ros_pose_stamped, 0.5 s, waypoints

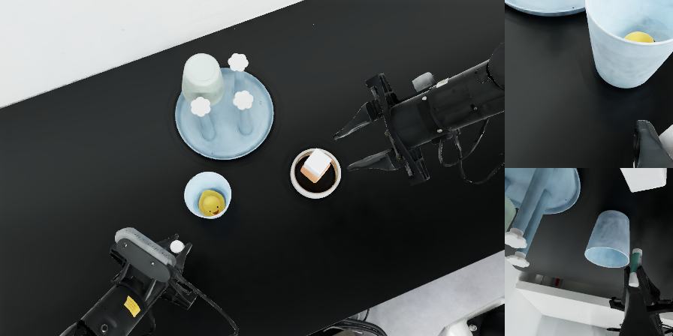R 328 -186 205, 13 68 -72, -98 1 -18, 38. L 320 95 71, 40 -63 -66, -85 -53 0, 19. Camera 226 8 765, 23 -10 -97, -41 -91 0
right_pose: {position: {x: 0.3279, y: -0.1857, z: 0.2053}, orientation: {x: -0.676, y: 0.636, z: 0.198, w: 0.315}}
right_gripper: {position: 0.0379}
left_pose: {position: {x: 0.3199, y: 0.0951, z: 0.0710}, orientation: {x: 0.799, y: -0.440, z: 0.360, w: 0.198}}
left_gripper: {position: 0.0192}

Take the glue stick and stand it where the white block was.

right_pose: {position: {x: 0.3289, y: -0.1850, z: 0.2043}, orientation: {x: -0.676, y: 0.636, z: 0.197, w: 0.316}}
right_gripper: {position: 0.0385}
left_pose: {position: {x: 0.3228, y: 0.0917, z: 0.0550}, orientation: {x: 0.789, y: -0.442, z: 0.375, w: 0.203}}
left_gripper: {position: 0.0145}
